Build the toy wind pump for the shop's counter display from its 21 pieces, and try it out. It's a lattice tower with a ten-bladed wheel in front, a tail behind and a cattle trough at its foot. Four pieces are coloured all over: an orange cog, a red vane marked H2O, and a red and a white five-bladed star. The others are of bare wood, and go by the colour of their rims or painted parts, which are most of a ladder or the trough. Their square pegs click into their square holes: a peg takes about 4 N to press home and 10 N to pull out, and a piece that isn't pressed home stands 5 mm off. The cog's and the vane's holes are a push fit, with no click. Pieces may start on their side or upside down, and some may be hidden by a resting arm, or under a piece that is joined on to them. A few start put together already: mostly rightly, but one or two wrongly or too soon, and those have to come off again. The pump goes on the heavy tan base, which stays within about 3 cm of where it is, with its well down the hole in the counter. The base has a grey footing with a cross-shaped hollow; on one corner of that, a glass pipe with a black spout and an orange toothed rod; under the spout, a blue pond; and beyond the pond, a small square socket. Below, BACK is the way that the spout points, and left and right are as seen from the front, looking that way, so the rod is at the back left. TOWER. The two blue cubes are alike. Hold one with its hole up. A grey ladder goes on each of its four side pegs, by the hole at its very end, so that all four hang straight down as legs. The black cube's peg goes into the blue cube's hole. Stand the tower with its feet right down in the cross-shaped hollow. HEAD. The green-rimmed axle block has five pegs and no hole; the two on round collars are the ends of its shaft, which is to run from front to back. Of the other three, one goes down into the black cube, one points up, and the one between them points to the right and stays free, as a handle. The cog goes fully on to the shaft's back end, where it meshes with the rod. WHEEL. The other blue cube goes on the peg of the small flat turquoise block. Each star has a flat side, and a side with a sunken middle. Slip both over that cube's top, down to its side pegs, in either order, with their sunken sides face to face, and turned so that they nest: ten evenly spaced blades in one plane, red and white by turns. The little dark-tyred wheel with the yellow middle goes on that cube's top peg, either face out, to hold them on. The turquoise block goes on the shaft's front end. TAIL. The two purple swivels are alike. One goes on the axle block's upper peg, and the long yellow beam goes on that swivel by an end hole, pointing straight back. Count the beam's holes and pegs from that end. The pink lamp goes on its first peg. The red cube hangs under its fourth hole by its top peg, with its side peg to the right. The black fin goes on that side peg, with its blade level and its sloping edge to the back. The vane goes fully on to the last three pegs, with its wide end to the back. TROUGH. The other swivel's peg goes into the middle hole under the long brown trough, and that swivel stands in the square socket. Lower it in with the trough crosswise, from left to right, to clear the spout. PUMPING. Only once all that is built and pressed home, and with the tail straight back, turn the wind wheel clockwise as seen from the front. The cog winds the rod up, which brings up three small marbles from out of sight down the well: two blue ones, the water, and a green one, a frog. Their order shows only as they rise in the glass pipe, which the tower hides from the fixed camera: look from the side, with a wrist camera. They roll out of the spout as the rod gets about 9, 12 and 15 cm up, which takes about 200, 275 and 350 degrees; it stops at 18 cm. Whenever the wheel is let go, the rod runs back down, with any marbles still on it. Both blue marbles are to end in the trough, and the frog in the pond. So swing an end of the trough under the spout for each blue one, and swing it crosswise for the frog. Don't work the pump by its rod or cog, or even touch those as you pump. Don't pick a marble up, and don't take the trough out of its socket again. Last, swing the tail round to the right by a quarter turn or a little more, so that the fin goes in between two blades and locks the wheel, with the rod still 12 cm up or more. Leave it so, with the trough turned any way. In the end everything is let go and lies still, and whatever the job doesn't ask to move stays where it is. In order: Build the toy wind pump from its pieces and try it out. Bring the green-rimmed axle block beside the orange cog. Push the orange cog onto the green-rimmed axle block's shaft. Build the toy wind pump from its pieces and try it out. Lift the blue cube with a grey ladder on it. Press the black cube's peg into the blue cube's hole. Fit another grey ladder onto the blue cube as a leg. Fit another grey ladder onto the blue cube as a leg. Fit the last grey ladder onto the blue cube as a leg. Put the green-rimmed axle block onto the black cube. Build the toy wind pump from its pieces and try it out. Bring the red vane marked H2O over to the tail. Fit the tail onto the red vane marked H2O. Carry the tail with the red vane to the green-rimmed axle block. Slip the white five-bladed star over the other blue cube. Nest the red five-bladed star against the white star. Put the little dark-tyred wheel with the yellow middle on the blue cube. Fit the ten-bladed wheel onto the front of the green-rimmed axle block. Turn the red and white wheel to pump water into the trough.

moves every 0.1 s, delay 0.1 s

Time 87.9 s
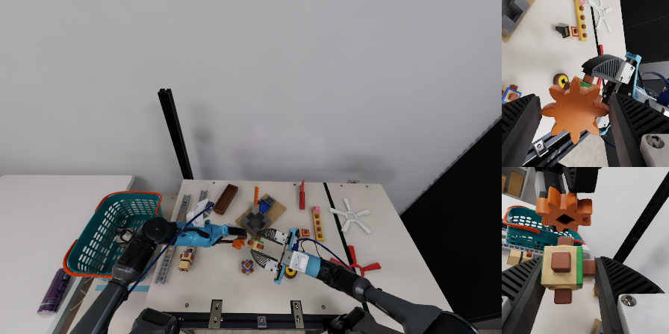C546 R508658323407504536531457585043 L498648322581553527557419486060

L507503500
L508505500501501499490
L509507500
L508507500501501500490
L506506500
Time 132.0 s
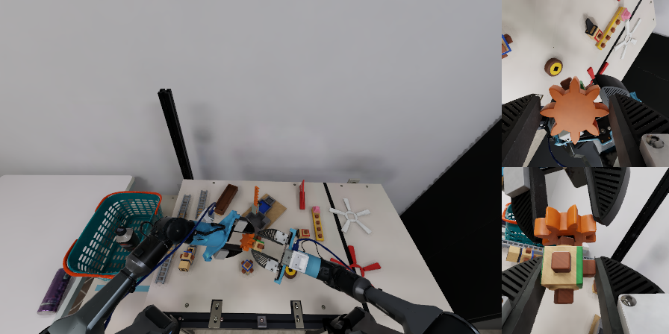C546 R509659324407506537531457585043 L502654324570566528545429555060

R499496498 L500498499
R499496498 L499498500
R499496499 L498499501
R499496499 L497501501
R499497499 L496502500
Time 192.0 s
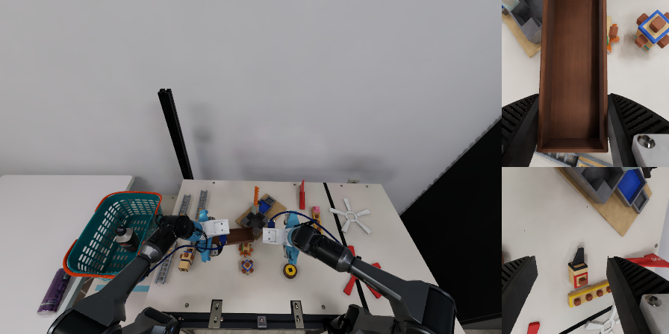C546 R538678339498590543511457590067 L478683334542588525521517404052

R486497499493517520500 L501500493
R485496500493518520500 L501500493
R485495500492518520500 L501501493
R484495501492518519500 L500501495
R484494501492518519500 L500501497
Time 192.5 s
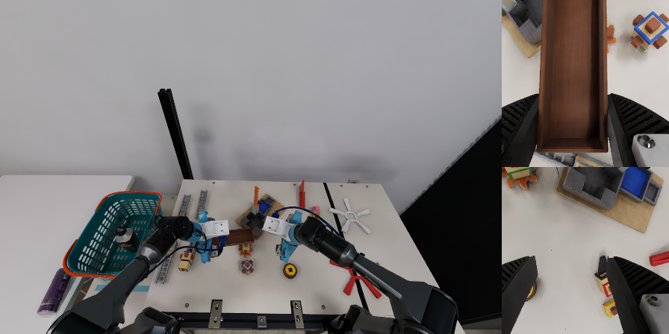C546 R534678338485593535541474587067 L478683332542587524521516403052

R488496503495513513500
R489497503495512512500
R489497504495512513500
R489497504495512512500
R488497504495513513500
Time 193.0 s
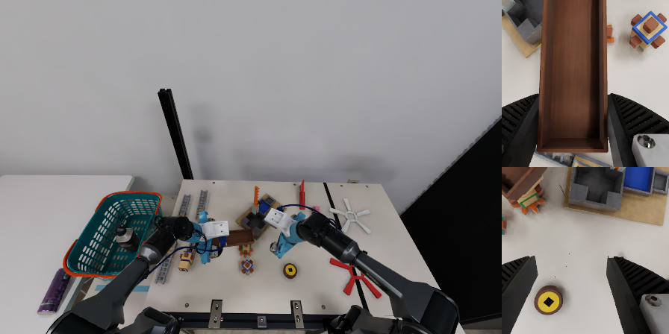C546 R531677337476592530558489580067 L478683332542587524520516403052

R488496504494514513500
R489496505495512512500
R491497505497508508500
R494498506499505505500
R495499507500503503500
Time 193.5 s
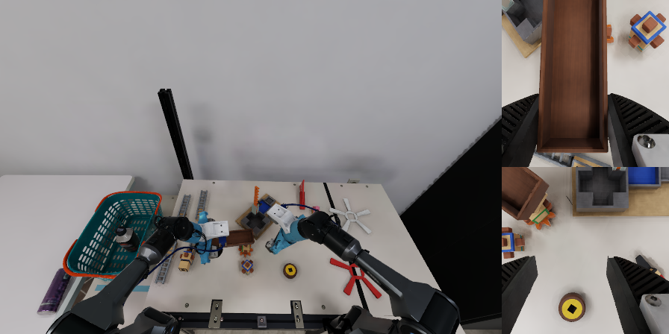C546 R529676336469591527568501573067 L478683332542588523520516403052

R496500507501502503500
R497500506501502502500
R497501506
R497501506
R497501506
R497501506
R497501506
R497501506
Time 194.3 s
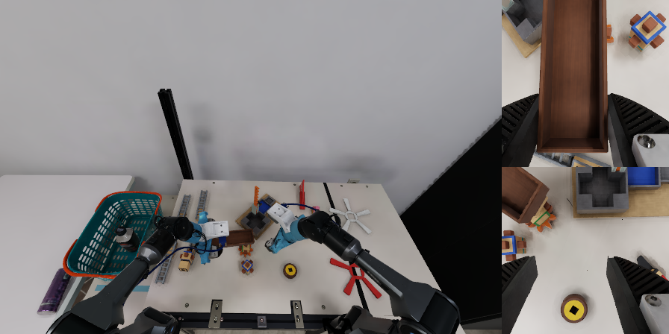C546 R529676337469591528569502572067 L478683332542588523520516403052

R498501505
R499501504
R500501502
R500501502
hold
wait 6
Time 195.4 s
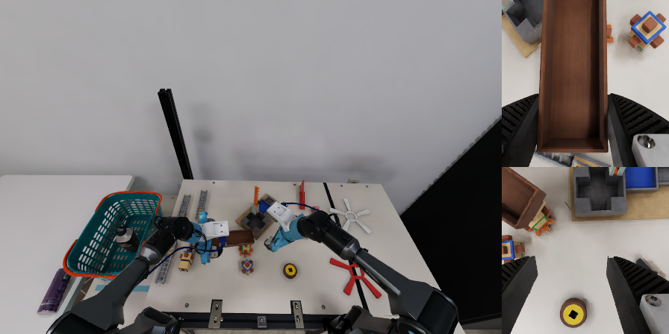C546 R529676338468590529570502572067 L478683332542588523520516403052

hold
R496499499496505505500
R493498499492511510500
R490497498489515513500
R489496498488517514500
R489496498488517514500
R489496498487517514500
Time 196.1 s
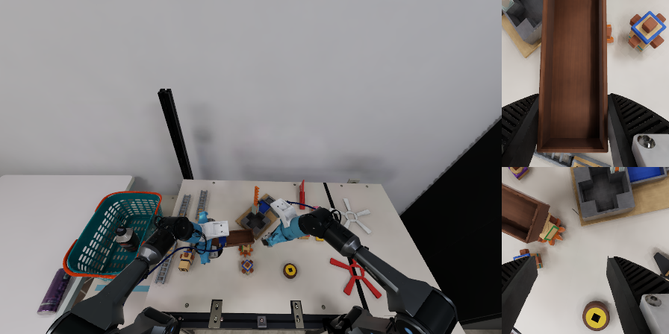C546 R526675338459588525580522555067 L478683332542588523520516403052

R489497498487517514500
R489497498486517514500
R490498499486517513500
R491499498485517512500
R491500498484517512500
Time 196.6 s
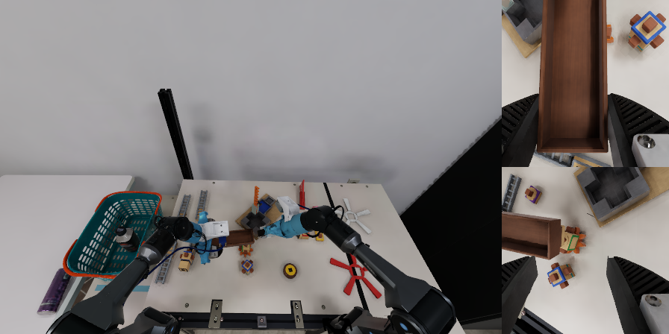C546 R522674338448583521584546528067 L478683332542588523520516403052

R492500498484517512500
R492501498484516511500
R492502497483516511500
R493504497482516510500
R494504497482516510500
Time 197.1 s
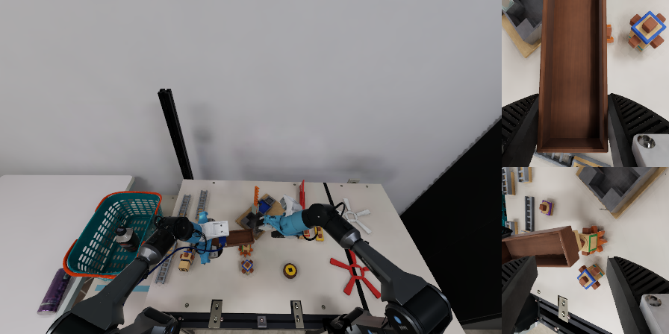C546 R519674338439577518578562497067 L478683332542588523520516403052

R494505496481515509500
R494505495481515509500
R494506495480515509500
R495506494479515509500
R495507493479514508500
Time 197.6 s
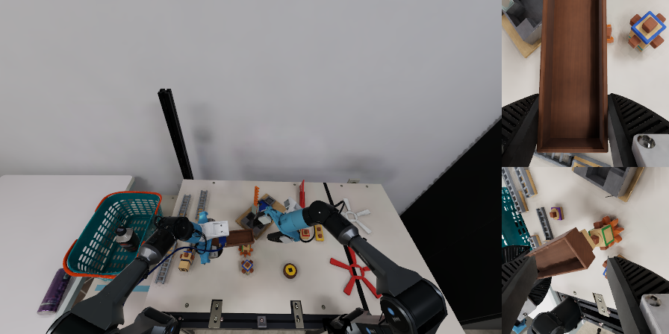C546 R516674339432572517564569465067 L478683332542588523520516403052

R495507492478513508500
R495507492478513507500
R495507491477513507500
R495507491477513507500
R495507491477513507500
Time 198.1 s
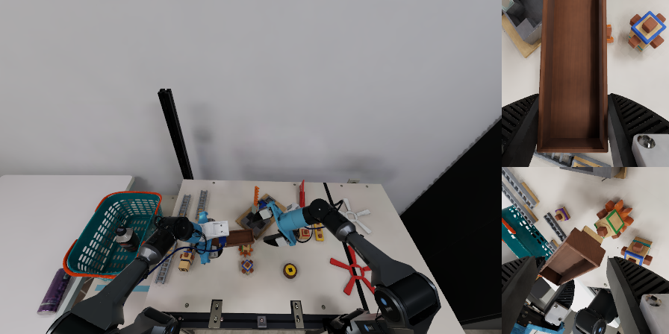C546 R514676340427567514545562436067 L478683332542588523520516403052

R495507491477512507500
R496507491477512507500
R496507490476512507500
R496507490476511507500
R495507490476510506500
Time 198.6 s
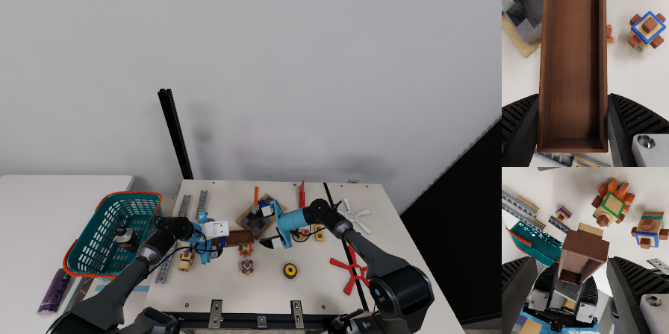C546 R513678339423563511524545414067 L478683332542588523520516403052

R496506490477510506500
R497505490482507504500
R498504490487504503500
R498503490492501502500
R499502490494499502500
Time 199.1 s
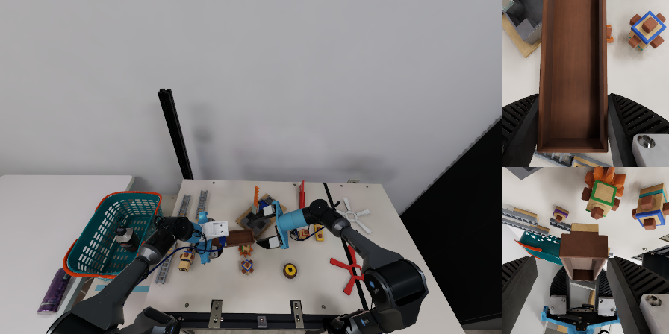C546 R511679339421560509511529405067 L478683332542588523520516403052

R499502489495498501500
R499502490496498501500
R499501490496498501500
R499502490497498501500
R499502490496498501500
R499502490496498501500
R499501490497498501500
R499501490497498501500
R499501490497498501500
R499501490497498501500
R499501490497498501500
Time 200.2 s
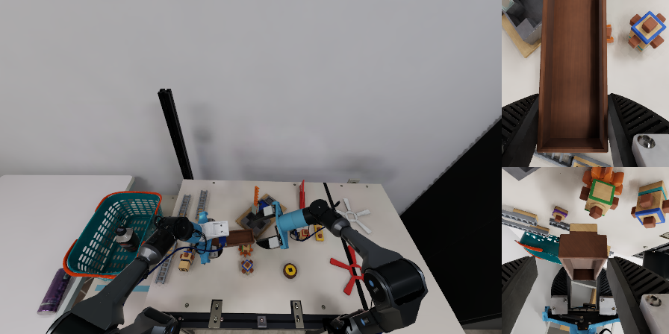C546 R511679339420560509510528405067 L478683332542588523520516403052

R499501492497498500500
R499500494
R499499497
R500499498
R500500498
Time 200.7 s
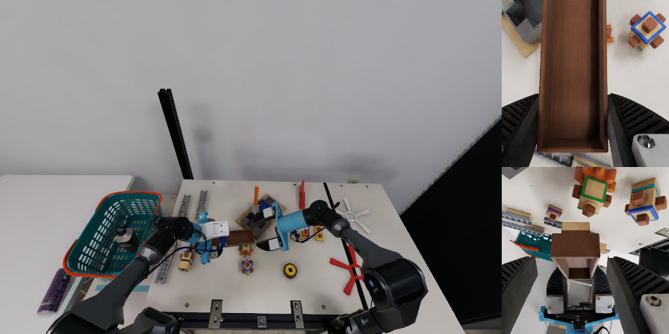C546 R511680337420559506512525404067 L478683332542588523520516403052

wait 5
R494505499
R488510499
R484513500
R484514502
R487512503
R491510504
R492508503
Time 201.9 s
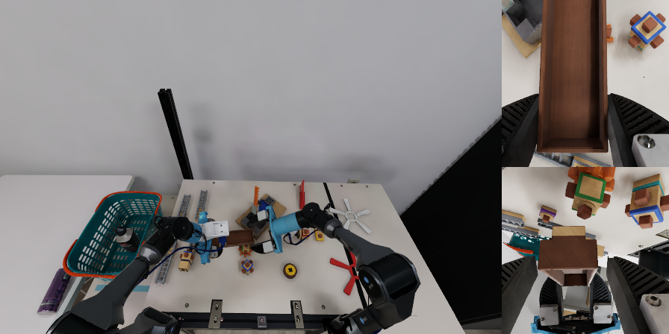C546 R506684336420560505513525404067 L478683332542588523520516403052

R492507503
R492508503
R492508503
R494506503
R495505502
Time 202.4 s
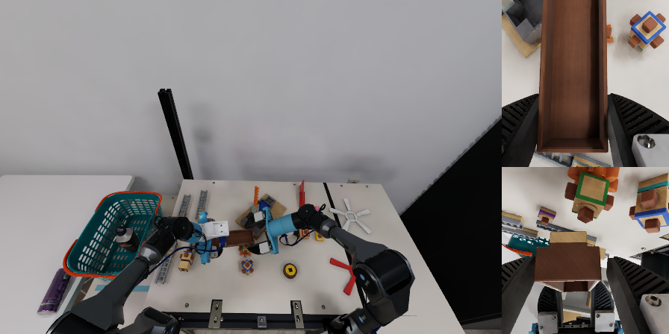C546 R503686336420560505513525404067 L478683332542588523520516403052

R496505502
R497504503
R498504503
R499503503
R499503503
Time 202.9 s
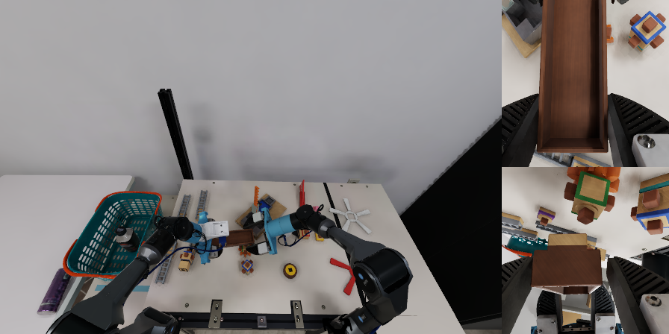C546 R502687337420560505512525404067 L478683332542588523520516403052

R499502503
R499502503
R499502502
R499502502
R499502503
R499502503
R499502503
R499502503
R499502503
R499502502
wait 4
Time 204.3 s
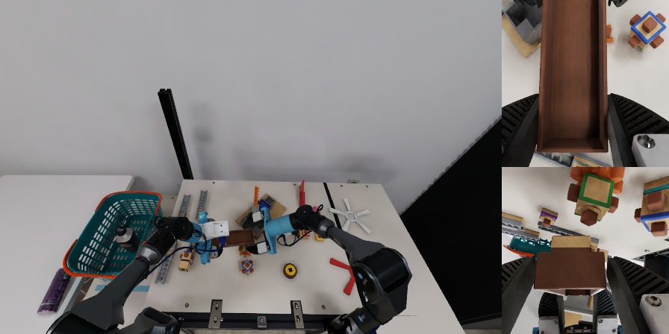C546 R502687337420560506512525404067 L478683332542588523520516403052

R501501500500499499460
R500501500501499500460
R500500500501499500460
R500500500501499500460
R500500500501500500460
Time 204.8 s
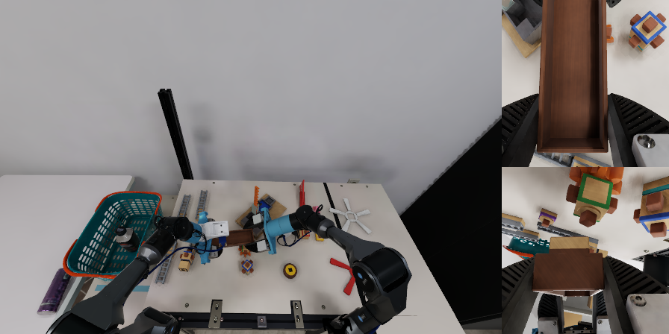C546 R502687337420560506512525404052 L478683332542587523521516403052

R500500500501500500460
hold
hold
hold
hold
L500499500500500500517
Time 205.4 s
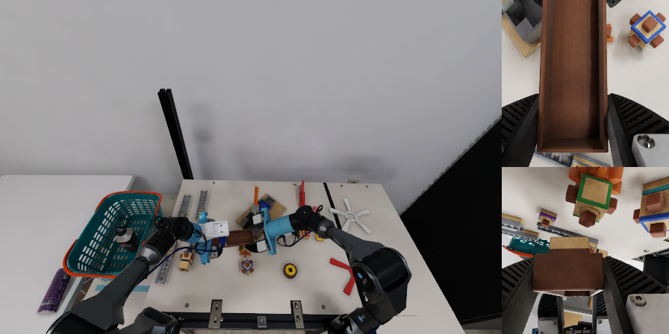C546 R502687337420560506512525404052 L478684332542588523520516403052

L500499500500500500517
L500499500500500500514
R500498500
R500498499
R500498499
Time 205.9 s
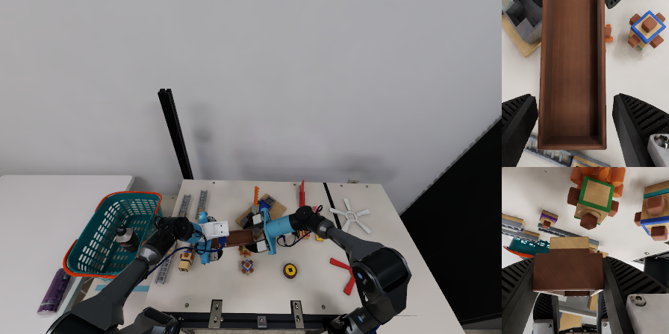C546 R502688337420560507512526404052 L478683332542588523520516403067

R500498499
R500498499 L502491499
R500498499 L504483498
R501498500 L506475496
R502498501 L505471495
R514497509504501497490 L502478495
R526496517509503495490 L500486497
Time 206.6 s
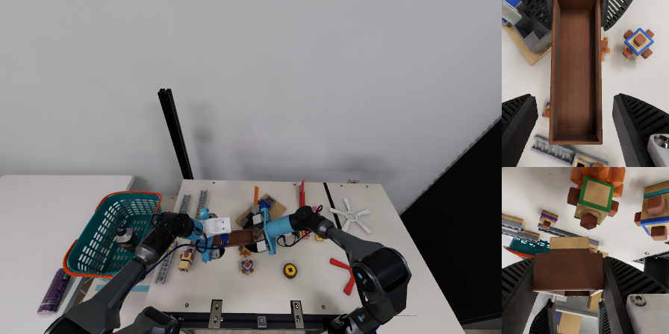C546 R502688338421561507512527404052 L481674330543587523520516403067

R536494524511506494490 L499495498
R539493526511508494490
R541494527511509494490
R530496519508507495490 L498500501
R530495518506509496490 L498500502
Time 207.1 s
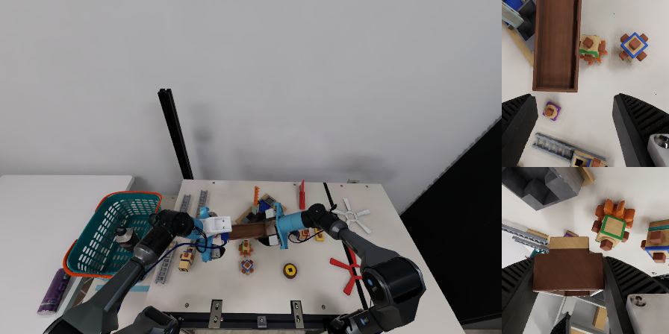C546 R517686346427565522506538408052 L481673330543587523520515403067

R534494519505511496490 L498500501
R541492522504514496490
R531494517503511497490
R532494516502513498490
R535493516501515499490
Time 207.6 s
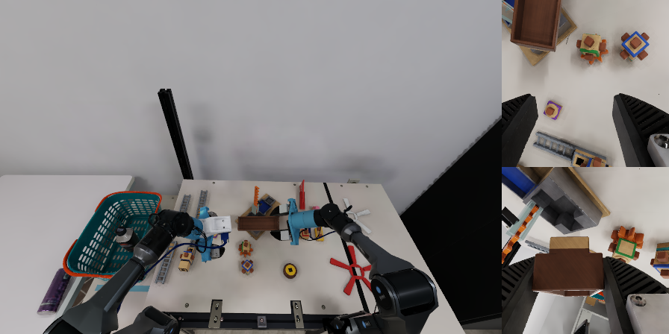C546 R529684351434567533496541409052 L481673330543587523520516403067

R537492517501516499490
R540491517500519500490
R542491517499522501490
R533493513499517501490
R532493513498518503490
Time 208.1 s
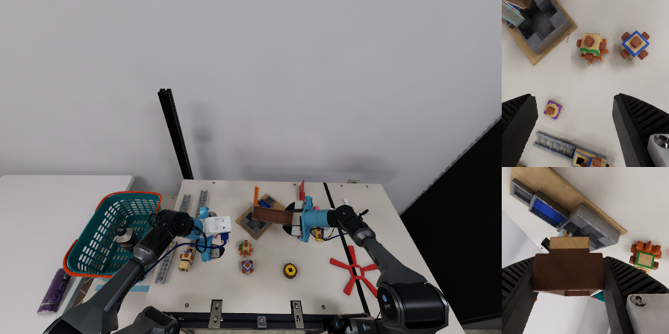C546 R543682356443568547474539412052 L481673330542588523520516403067

R534492513497520504490
R537491514496524506490
R537491515495525507490
R534492516495524508490
R531493517494524509490
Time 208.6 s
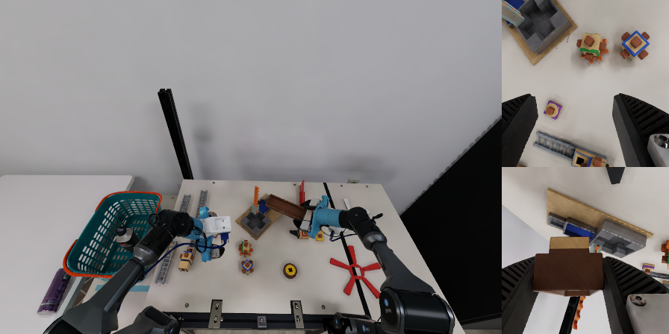C546 R555679360453567557447530421052 L481673330542588523520516403067

R526493520494523511490
R522493524494523512490
R512498534493520512490
R503503542492518514490
R500503533494512510490
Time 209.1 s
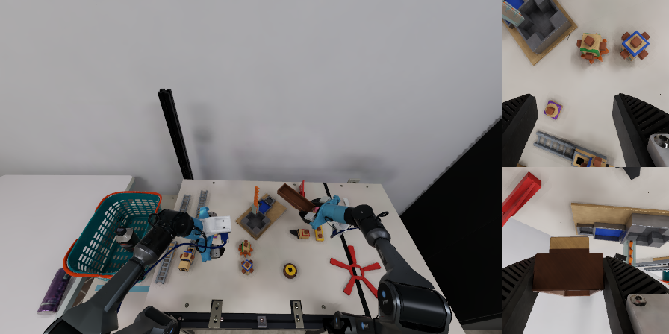C546 R562679369459567562424512437052 L481673330542588523520516403067

R489506529496506507490
R480509529497501504490
R474513532497500504490
R483508524498501503490
R481509521499499502490
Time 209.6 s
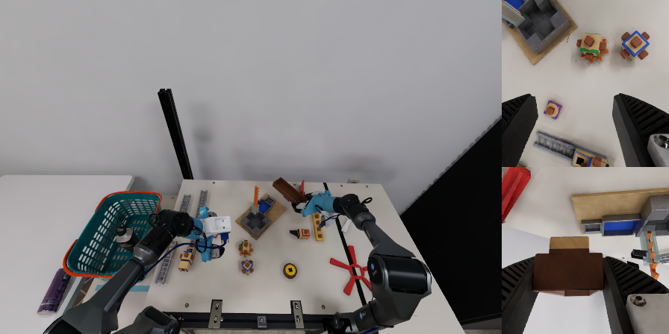C546 R554685379456568558422503437052 L481673330542588523520516403067

R477511520500497501490
R474512520500496500490
R476511518500496500490
R480508515501497500490
R485506513501497499490
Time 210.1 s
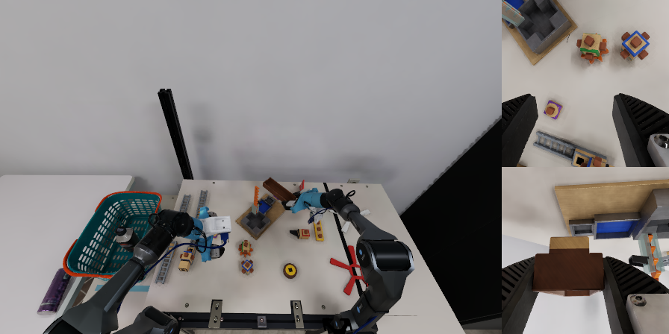C546 R545690384452569554426501432052 L481673330542588523520516403067

R488505511
R490503509502498499490
R493503508
R494503508
R494502509502499500490
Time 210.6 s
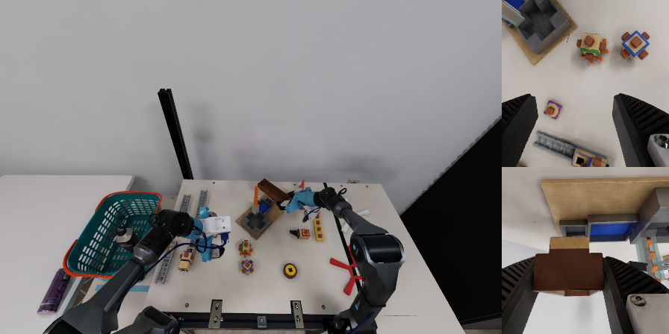C546 R541693386451570552429502430052 L481673330542588523520516403067

R494501509
R495500508
R495499507501500500490
R497498507
R499497506
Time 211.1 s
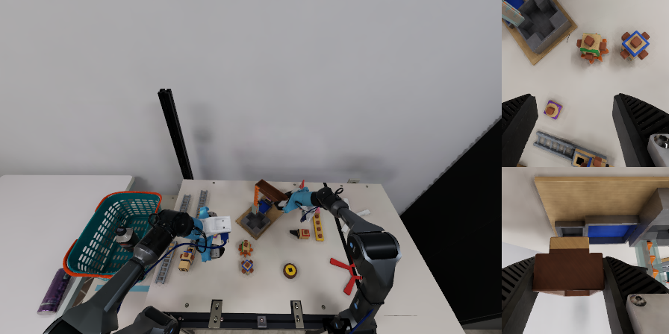C546 R539694387450570551430502428052 L481673330542588523520516403067

R501498505
R501498505
R501498505
R501498505
R501499504
R501499504
R501499504
R501499504
R501499504
R501499503
R501499503
R501499503
R501499502
R501499502
R501499502
R501499502
R501499502
R501499502
R501499502
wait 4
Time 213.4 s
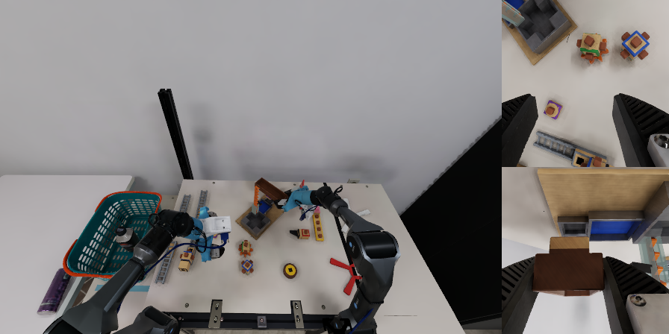C546 R539694388450569552430503429052 L481673330542588523520516403067

hold
R500505500
R499509499500501499490
R499511499500502499490
R498509497
R498510496
R498510496
R498511496
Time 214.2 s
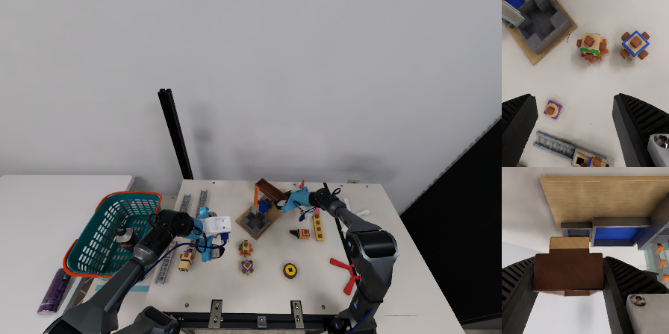C546 R539697389452570554428504431052 L481673330542588523520516403067

R498511496
R498509496
R498507496
R498505496
R498504496
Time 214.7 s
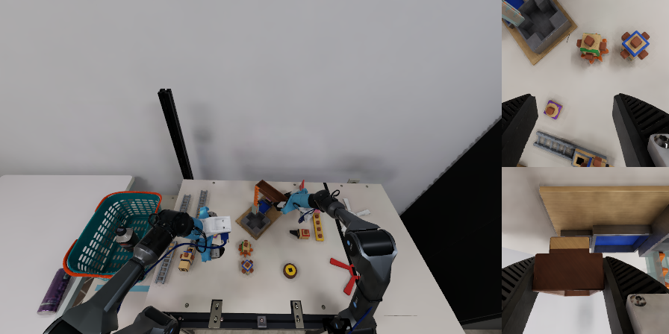C546 R539699389452570554428504431052 L481673330542588523520516403067

R498504496
R498504496
R498504496
R498503497
R498502497
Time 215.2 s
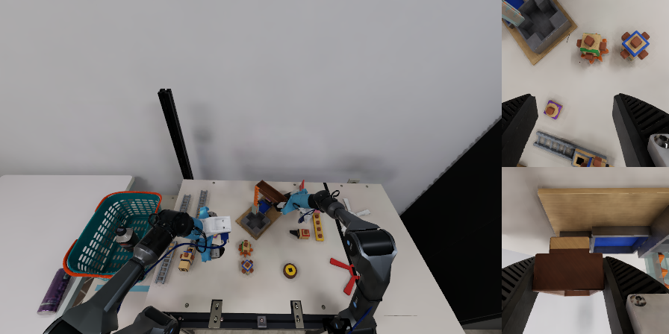C546 R539699389452570553428504431052 L481673330542588523520516403067

R498502497
R498502497
R499502497
R499502497
R499502498
R499501498
R499501498
R499501498
R499501498
R499501498
R499501498
R499501498
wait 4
R500501500501499500490
R500502500501497500490
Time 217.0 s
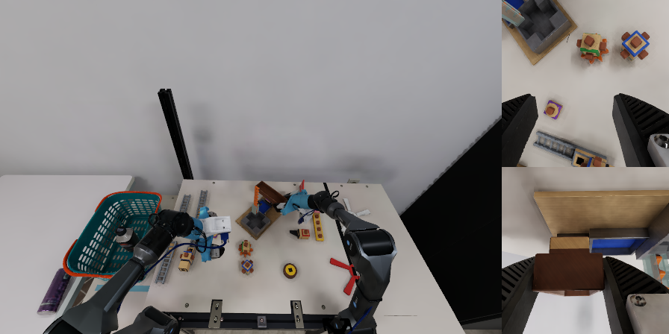C546 R539700388452570553428504430052 L481673330542588523520516403067

R500503500501497500490
R501504500
R501503501
R502504501
R502504500
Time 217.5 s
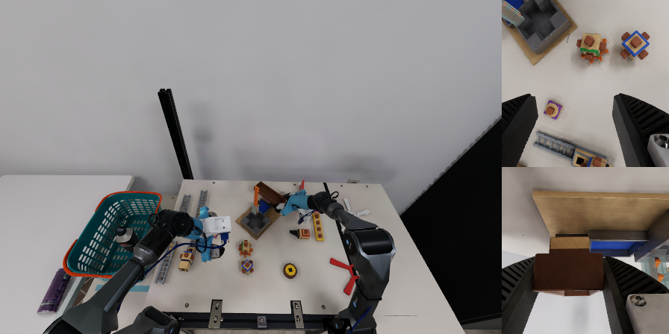C546 R538701388451569553430505429052 L481673330542588523520516403067

R502504500
R503504500
R503505501
R503505501
R503506501
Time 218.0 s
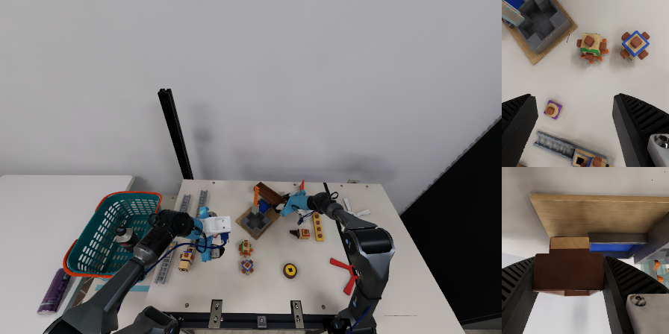C546 R538702388450569553430505428052 L481673330542588523520516403067

R503506500
R503507500
R503507500
R504508500
R504508499
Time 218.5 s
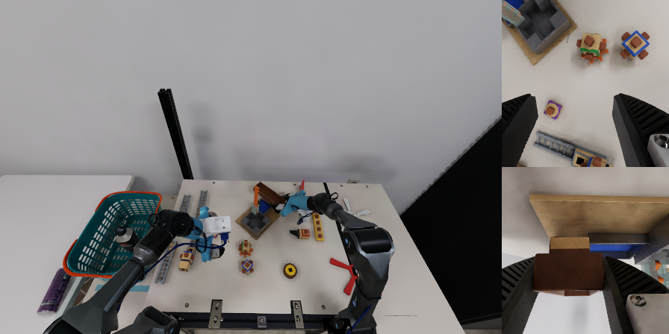C546 R538702388450568553430505428052 L481673330542588523520516403067

R504508499
R504508499
R504508499
R504508499
R504507499
R503507499
R503507499
R503507499
R503507499
R503507498
